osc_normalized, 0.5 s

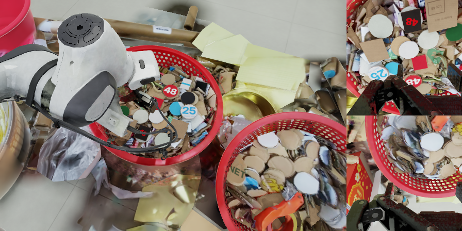R 351 -363 407, 51 1 -86, 1 100 2, 88. L 459 216 309, 25 -2 -97, 20 98 3, 65. Camera 157 5 876, 46 17 -87, 33 -94 0

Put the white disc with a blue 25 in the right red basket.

[0.000, 0.000, 0.000, 0.000, 0.000, 0.000, -1.00, 0.228, -0.304, -0.224, 0.026, 0.145, -0.085, -0.49]
